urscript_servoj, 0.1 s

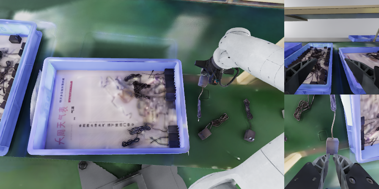R joints -118 40 78 -94 -9 -37 27, 384 -484 144, 11 -7 -99, 59 81 1, 15. L joints 104 -70 -149 -118 -11 38 -73, 360 410 262, 90 -35 -25, -36 -93 -2, 79. Camera 145 -59 868, 31 -17 -93, -35 -93 5
servoj([-2.0516, 0.6895, 1.3677, -1.6455, -0.1560, -0.6405, 0.4643]) # right
rq_move(207) # right
servoj([1.8127, -1.2274, -2.5981, -2.0606, -0.1871, 0.6585, -1.2788]) # left
rq_move(0) # left

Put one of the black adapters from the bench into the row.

servoj([-1.9758, 0.7704, 1.3436, -1.7854, 0.0773, -0.5023, 0.5957]) # right
rq_move(230) # right
